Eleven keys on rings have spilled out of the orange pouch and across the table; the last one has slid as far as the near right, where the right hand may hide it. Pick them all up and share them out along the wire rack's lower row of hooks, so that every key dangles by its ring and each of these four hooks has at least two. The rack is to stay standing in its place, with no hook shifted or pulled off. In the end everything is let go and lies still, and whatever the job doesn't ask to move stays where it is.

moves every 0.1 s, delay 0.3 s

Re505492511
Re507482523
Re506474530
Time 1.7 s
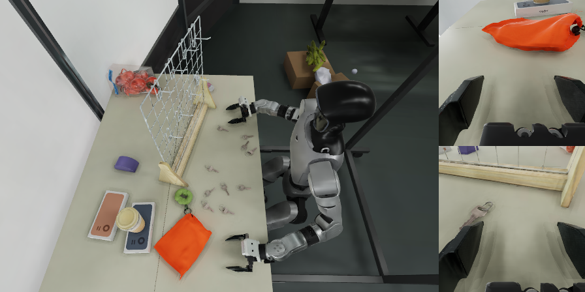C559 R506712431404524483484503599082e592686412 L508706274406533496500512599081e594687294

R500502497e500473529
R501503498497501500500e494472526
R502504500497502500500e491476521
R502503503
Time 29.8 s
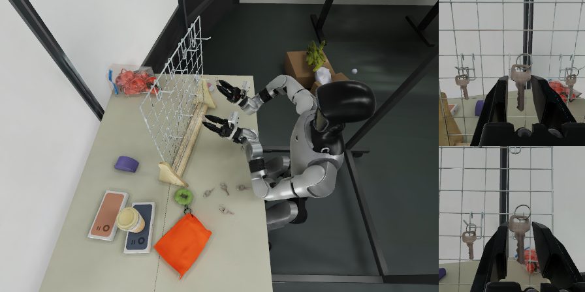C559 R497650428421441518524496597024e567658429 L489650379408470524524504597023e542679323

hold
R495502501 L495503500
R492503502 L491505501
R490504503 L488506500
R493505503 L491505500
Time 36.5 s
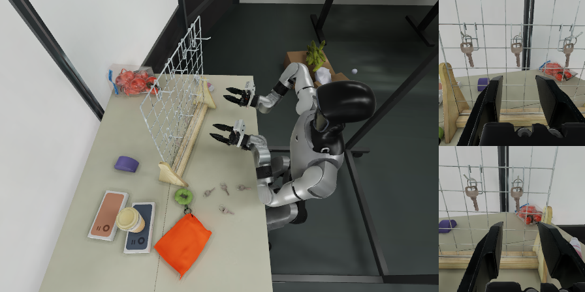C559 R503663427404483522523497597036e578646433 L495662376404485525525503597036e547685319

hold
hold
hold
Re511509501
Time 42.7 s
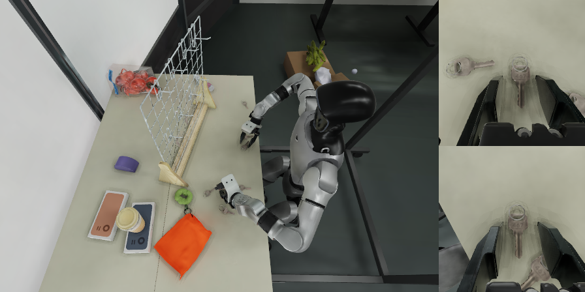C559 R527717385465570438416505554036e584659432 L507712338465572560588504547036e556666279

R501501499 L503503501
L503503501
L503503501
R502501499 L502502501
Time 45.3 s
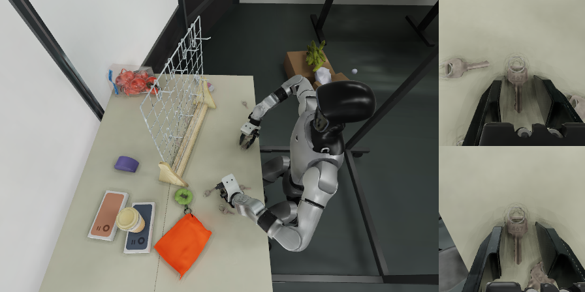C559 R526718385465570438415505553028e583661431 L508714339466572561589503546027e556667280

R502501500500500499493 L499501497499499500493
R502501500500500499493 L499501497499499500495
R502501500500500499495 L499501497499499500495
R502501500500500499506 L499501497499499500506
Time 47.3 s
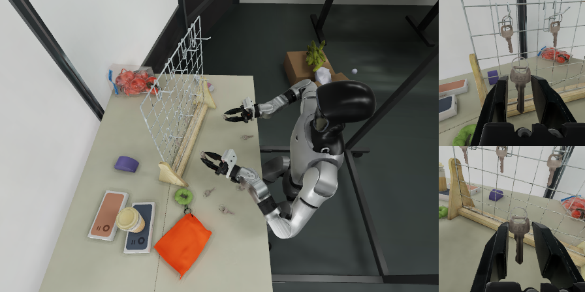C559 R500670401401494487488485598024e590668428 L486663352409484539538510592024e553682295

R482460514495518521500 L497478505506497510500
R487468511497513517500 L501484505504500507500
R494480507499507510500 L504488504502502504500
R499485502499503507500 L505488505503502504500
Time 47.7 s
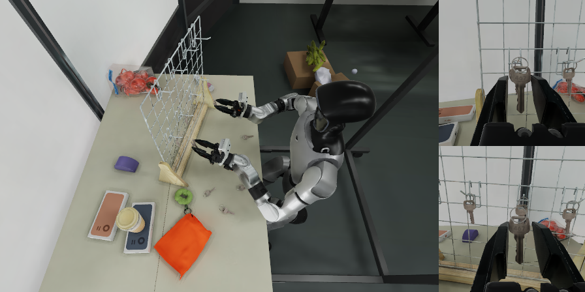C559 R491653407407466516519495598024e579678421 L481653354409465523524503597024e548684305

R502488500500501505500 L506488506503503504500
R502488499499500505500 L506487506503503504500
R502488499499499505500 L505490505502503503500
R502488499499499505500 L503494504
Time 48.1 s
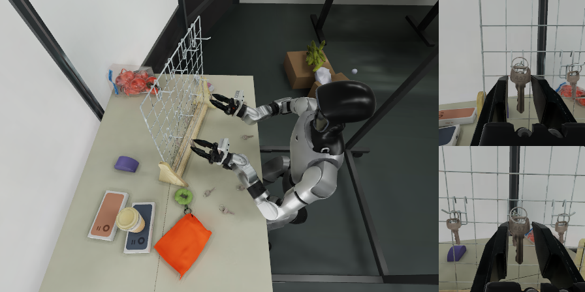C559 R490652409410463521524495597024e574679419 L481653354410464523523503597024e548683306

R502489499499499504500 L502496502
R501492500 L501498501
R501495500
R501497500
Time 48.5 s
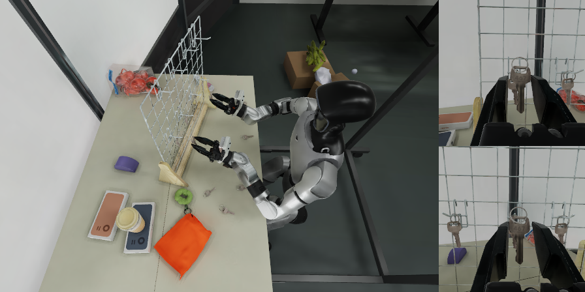C559 R490650409410461521524497597024e574679419 L481650355411461523525502597024e547683307

hold
hold
hold
hold
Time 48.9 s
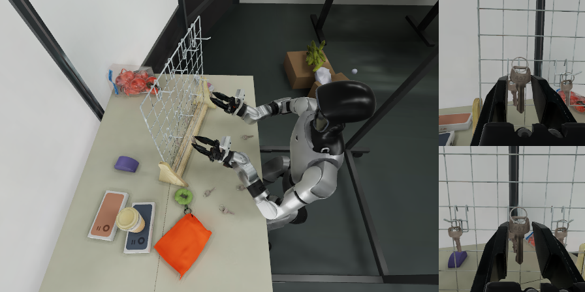C559 R491648409411459521524498597024e574679419 L482650355411461523525502597024e547683307

R495503501 L495503501
R491505502 L492504502
R489506503 L489505502
R492506501 L491505500
R493506500 L492504500
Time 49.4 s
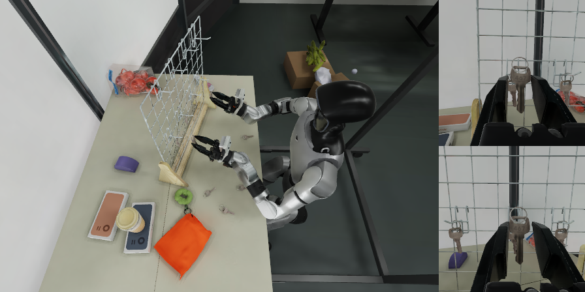C559 R490648409411459521524498597024e573679419 L481650356411461524525502597024e547683307

R493506499 L492503499
R492506500 L492502500
R491505500 L492503499
R494504500 L494502499
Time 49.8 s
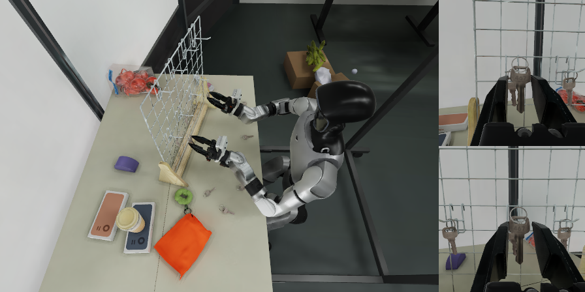C559 R487650410411459521524498597024e571680418 L478652356411461524526502597024e546683309

R497503499 L496501498
R499503498 L498500498
R499502498 L499500498
R499502498
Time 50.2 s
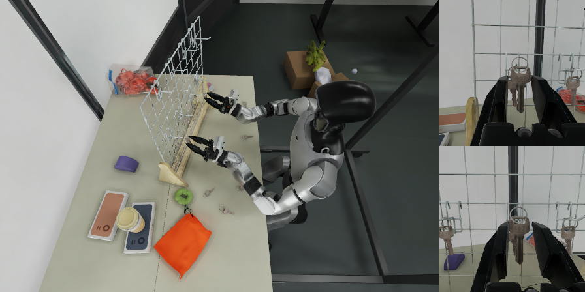C559 R485651411411459521524498597024e570680417 L476652357411462524525502597024e545682310

R499501498
hold
hold
hold
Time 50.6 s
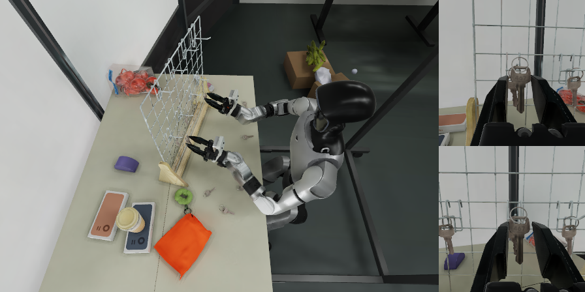C559 R485651410411460521524498597024e570680417 L476652356411461524525502597024e545682310

hold
R499501500 L498501501
R498502500 L497501501
R496502501 L496501501
R496502501 L496501501
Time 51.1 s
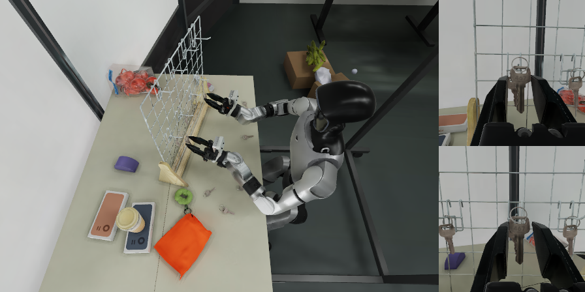C559 R485651410411460521524498597024e570680417 L476653356411461524525502597024e545682310

R496502501 L497501501
R497502501 L497501501
R496502501 L497501501
R496502501 L496501501
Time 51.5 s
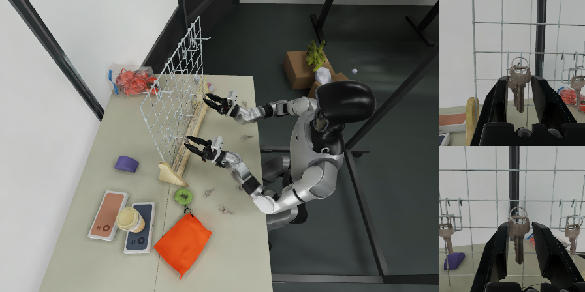C559 R483652410411460521524498597024e569680416 L475653357411461523525502597024e545682311

R496502501 L496501501
R497502501 L496501501
R496503501 L495502501
R495503501 L494502501
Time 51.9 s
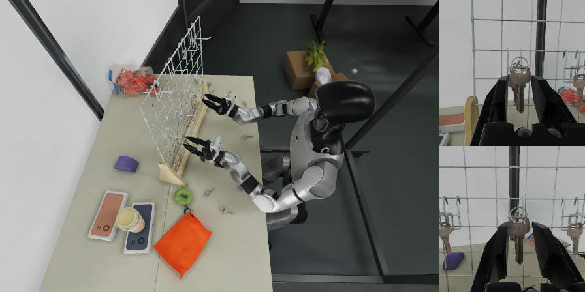C559 R482653411411460521524498597024e568680415 L473654357411461523525502597024e544682312

R494504501 L494503501
R494504502 L494503501
R493503502 L494501501
R493501502 L493499501
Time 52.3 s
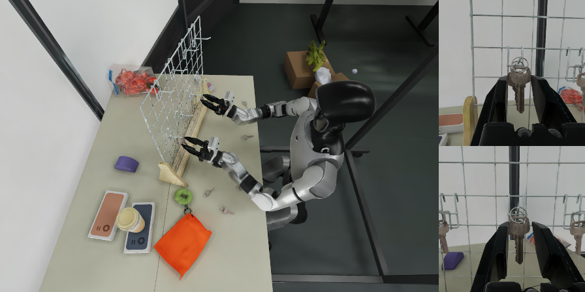C559 R480654411411460521524498597024e567681415 L471655357411461523525502597024e543681314

R494500501 L494499502
R495499501 L494500502
R497499501 L496500501
L498499500
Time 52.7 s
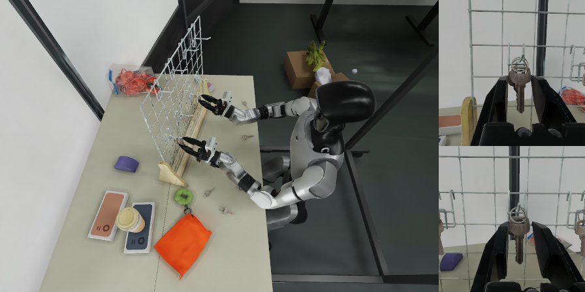C559 R478655411411460521524497597024e566681414 L469655357411461523525502597024e542680315

hold
hold
hold
hold
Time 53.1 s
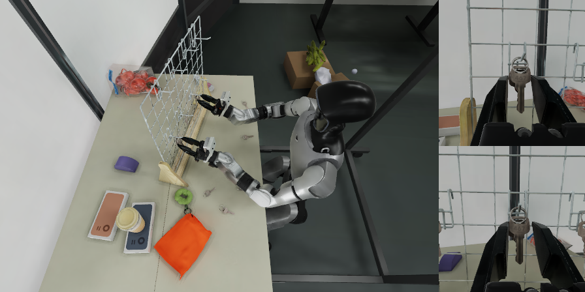C559 R477654411411460521524497597024e565680414 L468655357411461523524502597024e542680316

hold
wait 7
R500500500501500500514 L500500500499499500514
R500500500501500500514 L500500500500499500514
R500500500501500500510 L500500501500499500510
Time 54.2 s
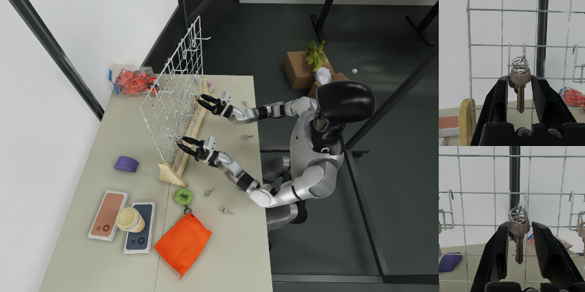C559 R477654411411459520524497597025e565680414 L468655357411461524525502597025e542680316

hold
hold
hold
hold
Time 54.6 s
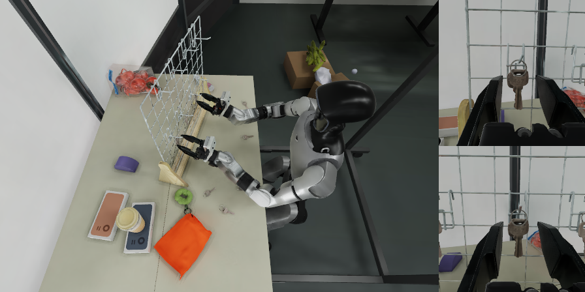C559 R477654411411459520524497597036e565680414 L469655358411461523525502597036e542680316

R510502497498503498500 L511502497498500497500
R520504495495505496500 L521504494497501494500
R535513497491509491500 L535512486495503487500
R544520502487513488500 L543520481494504481500
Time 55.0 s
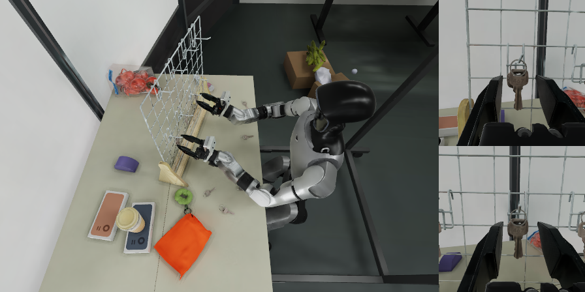C559 R478654412411460521525497597036e567681414 L469655357410462523524502597036e543681313

R545530516484517484500 L544533470492504475500
R542536528482519483500 L542542465491505471500
R540541537481520482500 L539548458490505468500
R539542538481521482500 L538549457491505467500
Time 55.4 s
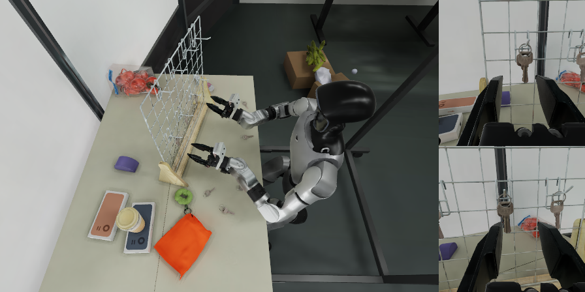C559 R491662414411476539539506592036e574683415 L481662350405482527527506596036e551682300

R539541538481521482500 L538549456491505467500
R539542537481521482500 L538549456491504468500
R539544537480521481500 L537549455490504468500
R540544537480521481500 L536549455491503469500
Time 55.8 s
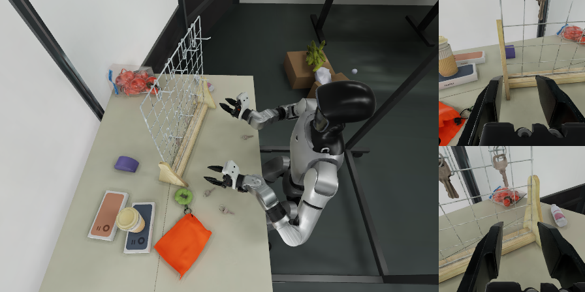C559 R507679430425510565566513574036e584684416 L495683332409529531534508594036e565675281

R541545537480521481500e514504493 L532543459492503473500
R542547538481522480500e511505493 L527538463493501476500
R539544536482520482500 L518527472495501483500
R537540533485518483500 L514521478496500487500
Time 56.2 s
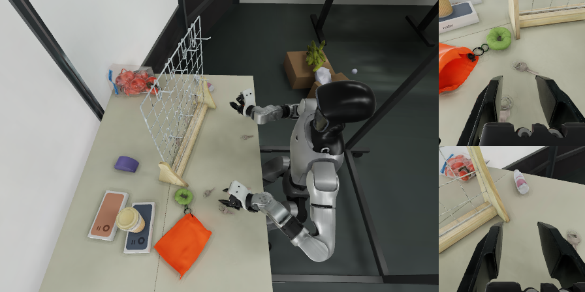C559 R520693441444537574582512556036e589684415 L506698319425559530540505591036e573665273

R530532524488513487500 L508513485498499492500
R524523518491510489500 L505507490498498496500
R515513510495505493500 L503504493499498498500
R510508505498503496500 L502503494
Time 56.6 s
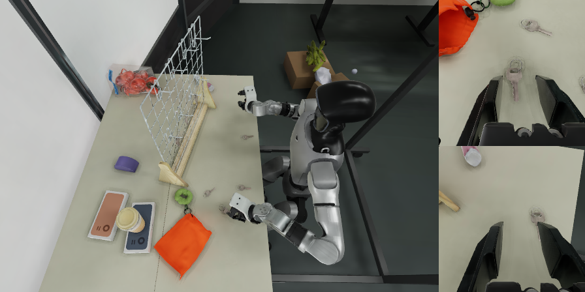C559 R532707452469559575594505535036e590685415 L511705313436571528543503590036e575659271

R505504501 L502502496
R504503501 L502502495
R504503501 L501502496
R504503501 L501501497
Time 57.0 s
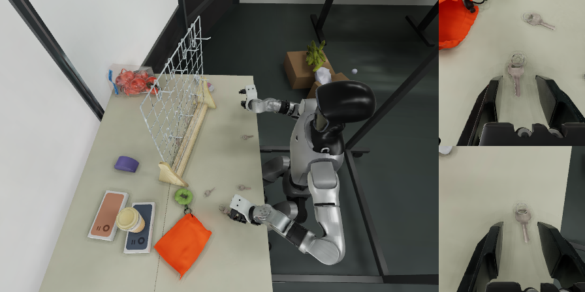C559 R535709454475563573595502531036e591684415 L511706312436572528543503590036e575659271

R504502500
R503502500
hold
hold
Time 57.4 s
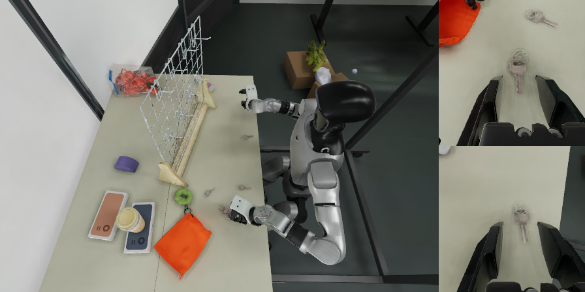C559 R536710454476563574595501530036e591684415 L511706311437573527542503591036e576659271

hold
R499506505500495499500 L496506502499498500500
R498510509501492498500 L493511504498496500500
R499510511501493497500 L494513504498496500500
R499509509501495499500 L498515501497498499500
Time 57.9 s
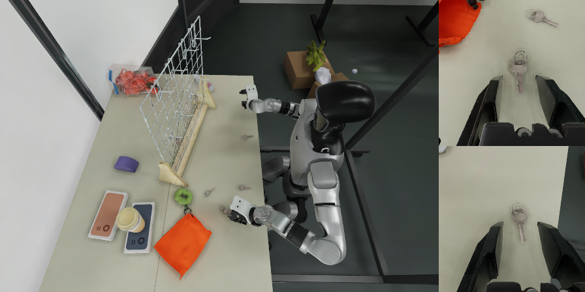C559 R535711455474563573594501533036e592684415 L510706312436572527541502591036e575660272

R499508508501497499500 L498513500
R500508508501498499500 L497511501498499500500
R499507507500498499500 L497510501
R499504505 L498506501
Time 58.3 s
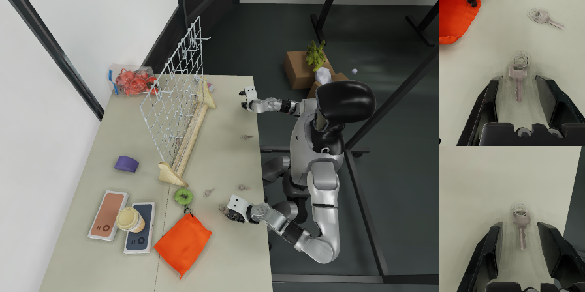C559 R535715457471564571592499539036e593683416 L508711313435572524537503593036e573665273

R499504505 L498506501
R499505504 L498507502
R499505504 L498507502
R499503503 L499504502
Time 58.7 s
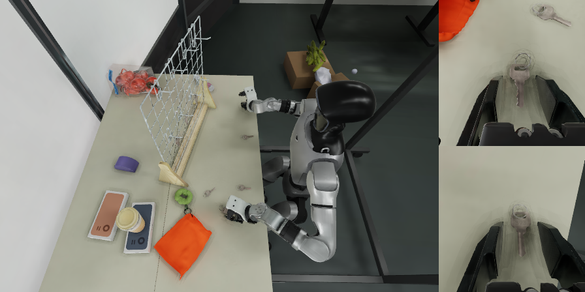C559 R535717459470564571591498540036e593683416 L508713313435573522536504593036e573667274

R500502501 L500502501
R501502500 L501502502
R501502500 L501502502
R501502500 L502502502
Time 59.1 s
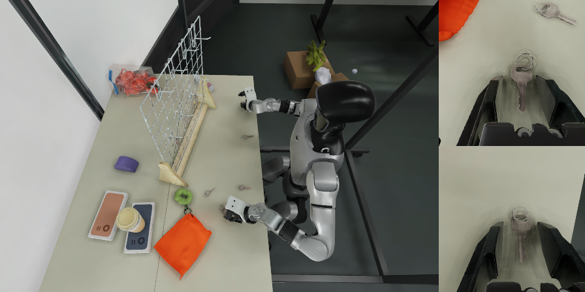C559 R534717460470563571591499540036e593683416 L507714313435572522536504593036e572668274

R501502500 L502502501
R501502500 L502502501
R501502499 L502502501
R501502499500500499495 L502502500500500499495
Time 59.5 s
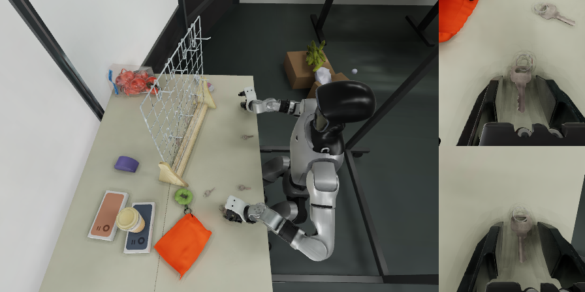C559 R534717460470563571592499540036e593683417 L507714313434572522536505593036e572668274

R501502499500500499495 L502501500500500499495
R501502499500500499493 L502501500500500499493
R501502500500500499493 L501501499499500499493
R502501500500500499493 L501501499499500499493
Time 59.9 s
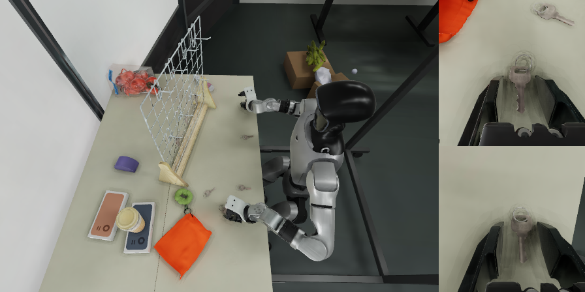C559 R534717460469563571591499540033e593683417 L507714314434572523537504593033e572668274

R502501500500500499493 L501501499499500499493
R502501500500500499493 L501501499500499500493
R502501500500500499493 L500501499500500500493
R502501500500500499495 L500500499500500500495
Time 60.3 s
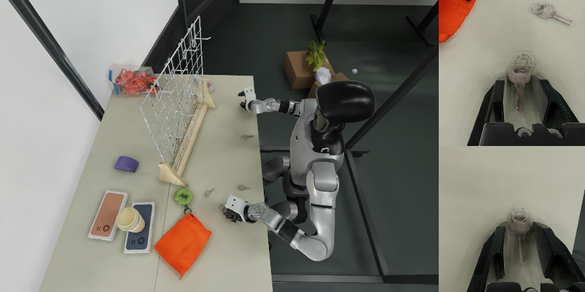C559 R533717460469563571591499541024e592683417 L507714314435572523537504593024e572668274

R502501500500500499495 L500501499500500500495
R503489500503498502506 L501490499501500503506
R503477499505495506500 L502480500502499506500
R489457490511488514500 L496463517505499513500
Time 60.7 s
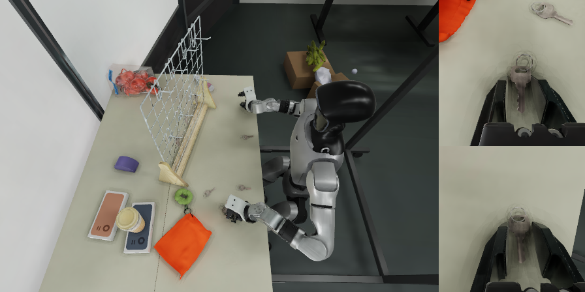C559 R533717460469563571591499541024e594682417 L507714314435572523537504593024e573668274

R471440483516482522500 L485447538509499521500
R460430478521479527500 L478438554512499527500
R460431476522478527500 L479439558512499528500
R460433474522478527500 L481442559511500528500
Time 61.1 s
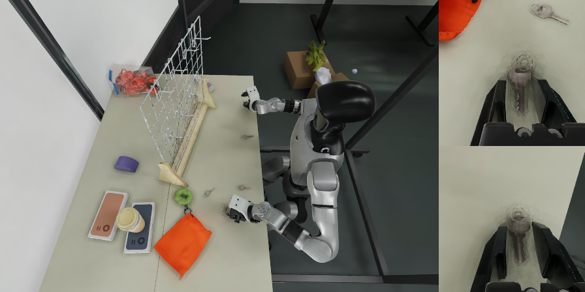C559 R533710457457555572586502551024e598681417 L508707317428566522535507593024e573668275

R462434474522478527500 L483444557509499527500
R464435473522477527500 L484445557509499527500
R465434472522477527500 L484445557509499527500
R465434471521477526500 L484446555509499527500
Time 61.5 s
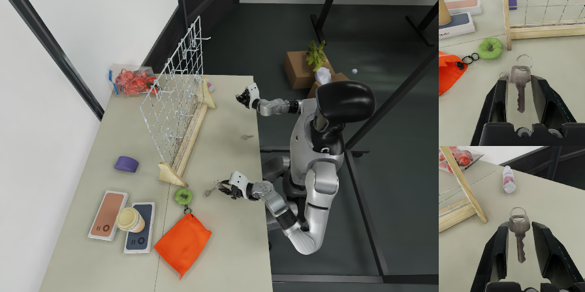C559 R518687448426518564566510574024e599680417 L500685339410534528531505595024e564679286

R466435471521478526500 L483446554508498527500
R469438472520479524500 L484446554509498527500
R472442473520480523500 L484446554510498527500
R480454478516485518500 L487452547509498524500
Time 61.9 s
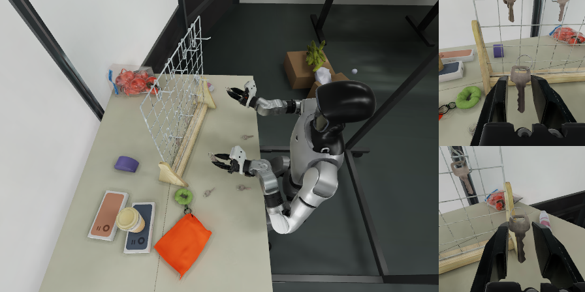C559 R506669439412487545545508589024e595680418 L495671356404507529529505596024e554684300

R486464484512489514500 L490456541508499521500
R494477490507493509500 L494465529506500516500
R498483494504496506500 L497471522505501513500
R501488496502498504500 L501479513504501509500
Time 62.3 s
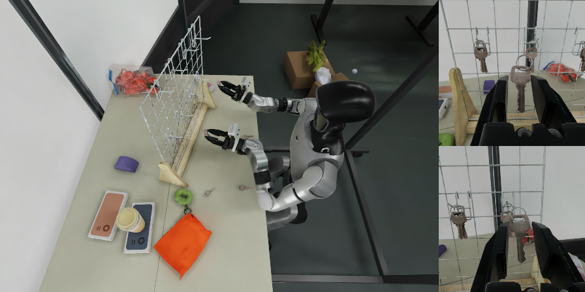C559 R497653431410462523526499597024e588681420 L489656373405479524524504597024e545683317

R501488497502499504500 L503482509504502506500
R501488497502499504500 L505485506503503505500
R501488497502498504500 L506484506503503504500
R501489497501499504500 L506484505504503504500
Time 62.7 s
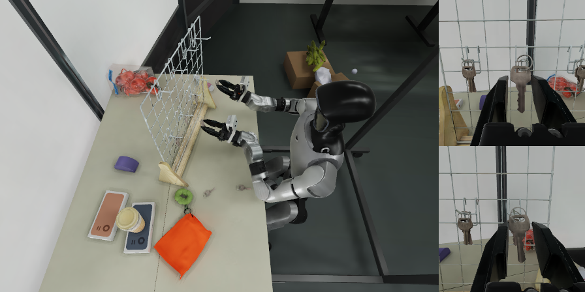C559 R496652430411461522524498597024e586680420 L487654376406473522522505597024e544681322

R501492498 L506485505503503504500
R501495500 L505487504503502504500
R501498500 L503491503502501503500
L502496502
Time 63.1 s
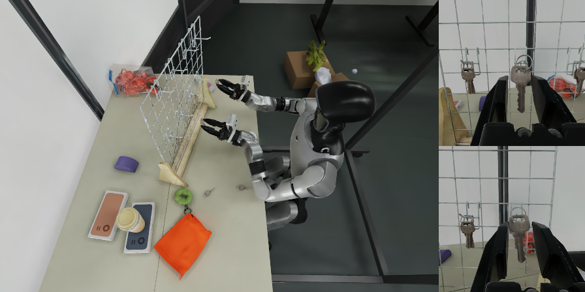C559 R496650429411458520523497597024e586680420 L488652377407472523523504597024e543681322

hold
hold
hold
hold
